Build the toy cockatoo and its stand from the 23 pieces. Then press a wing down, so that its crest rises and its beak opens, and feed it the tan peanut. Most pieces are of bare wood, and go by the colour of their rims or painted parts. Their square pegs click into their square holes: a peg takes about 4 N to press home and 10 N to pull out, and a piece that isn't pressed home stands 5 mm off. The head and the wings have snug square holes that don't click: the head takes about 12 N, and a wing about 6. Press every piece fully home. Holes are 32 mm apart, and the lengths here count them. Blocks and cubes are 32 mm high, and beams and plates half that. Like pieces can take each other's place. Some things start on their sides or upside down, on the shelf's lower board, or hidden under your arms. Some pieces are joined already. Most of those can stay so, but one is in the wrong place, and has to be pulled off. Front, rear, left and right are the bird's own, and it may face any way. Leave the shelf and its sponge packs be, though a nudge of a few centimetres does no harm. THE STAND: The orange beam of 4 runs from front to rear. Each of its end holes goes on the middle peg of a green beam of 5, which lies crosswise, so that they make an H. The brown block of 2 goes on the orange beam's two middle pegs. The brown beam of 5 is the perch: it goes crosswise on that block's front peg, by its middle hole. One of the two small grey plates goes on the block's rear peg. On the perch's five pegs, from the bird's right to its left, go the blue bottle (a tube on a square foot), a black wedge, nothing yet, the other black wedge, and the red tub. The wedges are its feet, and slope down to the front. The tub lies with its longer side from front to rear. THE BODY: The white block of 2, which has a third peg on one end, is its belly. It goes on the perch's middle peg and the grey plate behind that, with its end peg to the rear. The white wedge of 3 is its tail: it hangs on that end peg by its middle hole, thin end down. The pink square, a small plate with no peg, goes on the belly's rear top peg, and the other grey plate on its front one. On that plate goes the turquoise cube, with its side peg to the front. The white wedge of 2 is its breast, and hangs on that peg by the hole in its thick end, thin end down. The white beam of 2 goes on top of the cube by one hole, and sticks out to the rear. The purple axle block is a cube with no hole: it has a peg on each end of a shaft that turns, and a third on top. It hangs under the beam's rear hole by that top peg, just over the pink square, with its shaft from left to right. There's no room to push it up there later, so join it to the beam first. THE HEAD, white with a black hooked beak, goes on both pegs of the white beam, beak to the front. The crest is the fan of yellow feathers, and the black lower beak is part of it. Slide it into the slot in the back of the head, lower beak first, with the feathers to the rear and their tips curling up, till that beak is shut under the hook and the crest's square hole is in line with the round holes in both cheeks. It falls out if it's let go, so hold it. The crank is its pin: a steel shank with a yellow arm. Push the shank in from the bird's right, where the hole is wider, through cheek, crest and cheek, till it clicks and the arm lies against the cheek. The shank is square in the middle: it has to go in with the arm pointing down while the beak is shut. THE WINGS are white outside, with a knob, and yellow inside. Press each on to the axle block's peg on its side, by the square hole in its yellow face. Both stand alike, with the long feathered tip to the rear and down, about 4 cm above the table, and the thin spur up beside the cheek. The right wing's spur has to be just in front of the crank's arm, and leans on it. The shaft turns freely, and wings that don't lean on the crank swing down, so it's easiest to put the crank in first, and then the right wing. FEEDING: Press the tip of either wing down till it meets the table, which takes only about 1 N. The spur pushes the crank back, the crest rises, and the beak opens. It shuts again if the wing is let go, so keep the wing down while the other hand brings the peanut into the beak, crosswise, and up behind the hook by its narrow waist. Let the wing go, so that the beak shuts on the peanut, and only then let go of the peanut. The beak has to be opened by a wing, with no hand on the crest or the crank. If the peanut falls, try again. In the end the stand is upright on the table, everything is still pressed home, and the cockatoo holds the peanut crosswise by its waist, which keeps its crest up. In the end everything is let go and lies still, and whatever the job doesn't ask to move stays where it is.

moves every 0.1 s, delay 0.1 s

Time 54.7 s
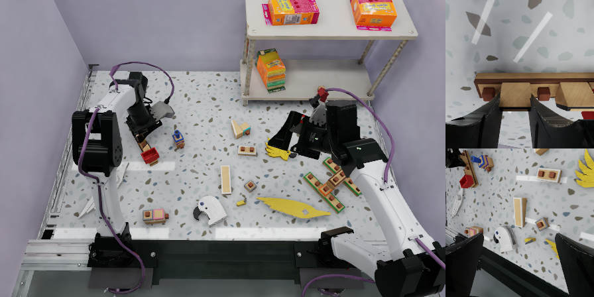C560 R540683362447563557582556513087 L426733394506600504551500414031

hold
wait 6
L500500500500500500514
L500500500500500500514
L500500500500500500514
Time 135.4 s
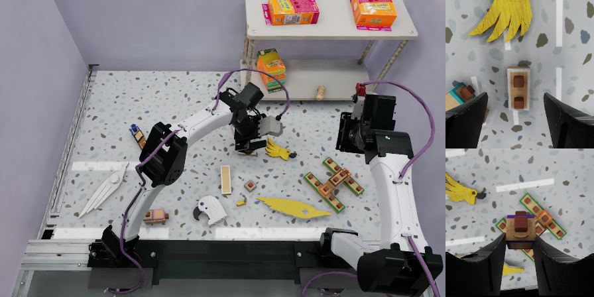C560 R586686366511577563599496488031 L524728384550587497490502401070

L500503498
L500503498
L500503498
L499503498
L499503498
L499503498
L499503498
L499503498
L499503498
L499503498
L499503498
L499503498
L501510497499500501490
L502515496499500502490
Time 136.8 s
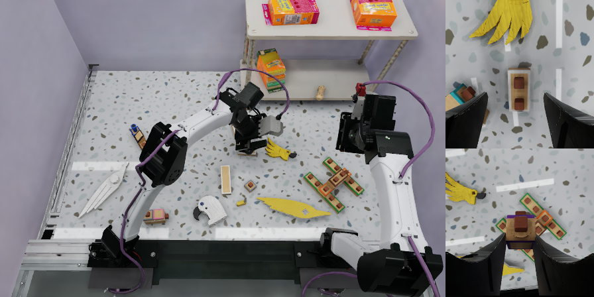C560 R586686366511577563599496488031 L524728384551586497490502400069

L502516496499500502492
L502519496
L501518497
L501516498
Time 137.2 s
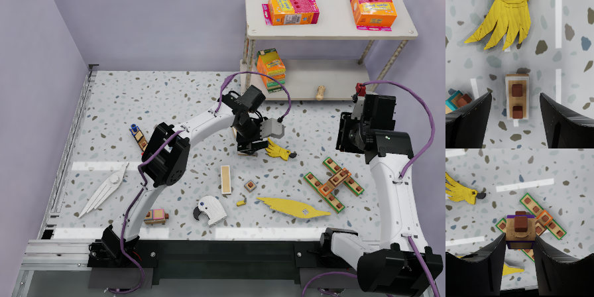C560 R586686366511577563599496488031 L526731383551586496490501401060

L500514499
L500514498
L500513499
L500514499
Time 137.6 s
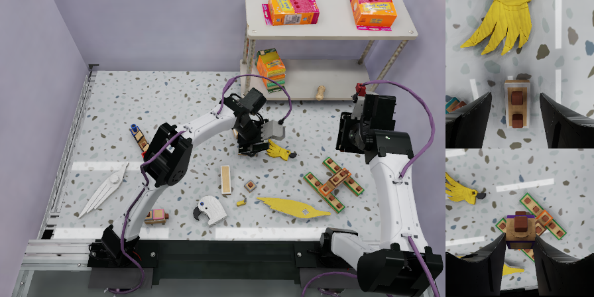C560 R586686366511577563599496488031 L527734383551586496490501401060

L499512499
L498510499
L497507499
L496506498
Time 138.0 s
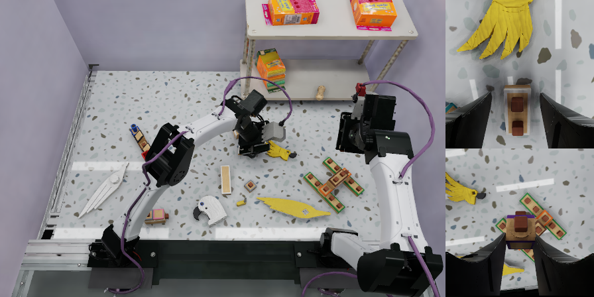C560 R586686366511577563599496488031 L527736383551586496490501401060

L496505498
L496505499
L497502500
L498502500
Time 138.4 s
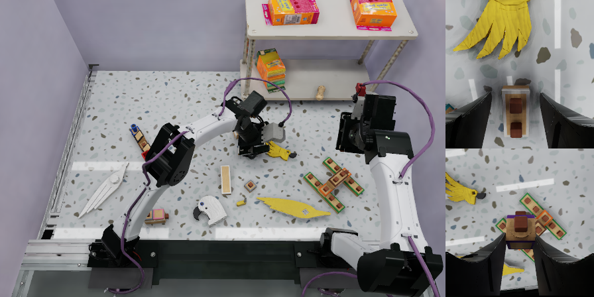C560 R586686366511577563599496488031 L527737383550586495490500400060

L497502500
L497502500
L497502500
L497502500
L497502500
L497502500
L497502500
L497502500
L497502500
L497502500
L497501500
L498501501
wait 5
L498500501501499501460
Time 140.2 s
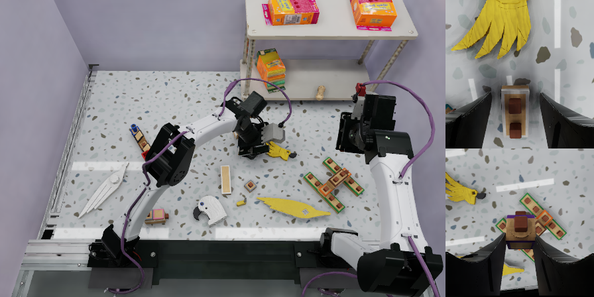C560 R586686366511577563599496488031 L527737383550586495490500400060

L498500501501499501460
L498500501501499500460
L498500501501500500469
L498500501501500500469
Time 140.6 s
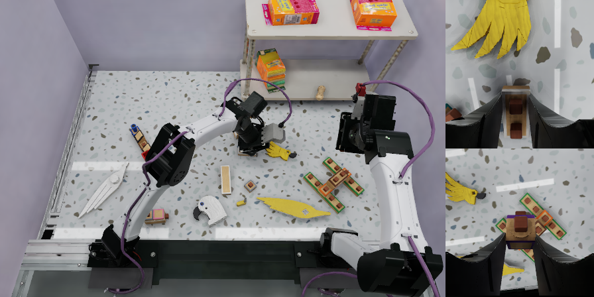C560 R586686366511577563599496488031 L527737383550587496491500400031

L498500501501500500469
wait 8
R492503513504496502490 L499493500
R484505526507492504490 L499486500
R478508537510489506490 L499479500500500500490
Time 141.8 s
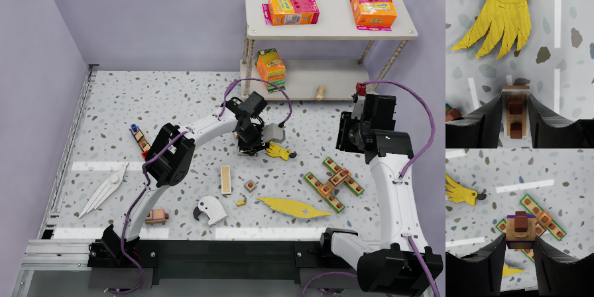C560 R586686367510576565599496488031 L527737383550587496491500400031

R470513541510486508490 L498469501498496498490
R464514541511484509490 L497459504497492496490
R464510538512484508490 L497456506497490494490
R461507537513483509490 L495455508495487491490
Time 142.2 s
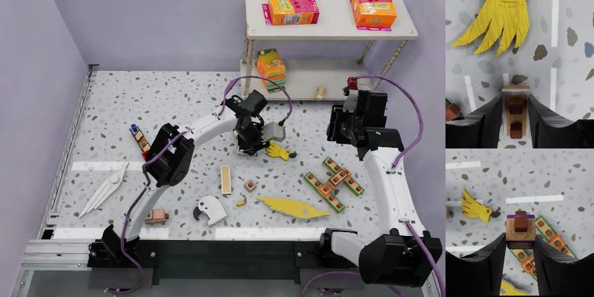C560 R580689377500570571600502498031 L526735382549587495494497400031

R459506536514483509490 L495453510494485489490
R462506531512484508490 L495451513495485487490
R458506527513482509490 L494450513495483485490
R455505526514481509490 L494453511494482484490
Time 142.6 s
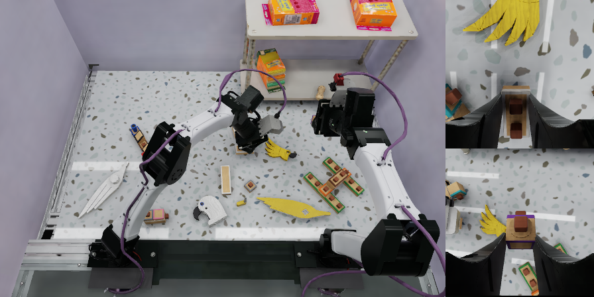C560 R570691387485561578599508512031 L524732383551586496507491401031

R460504520512483508490 L498458508495485485490
R455504518513482509490 L499458510494485483490
R452503516514480509490 L498457512494484482490
R460502511511483508490 L498460509495487484490
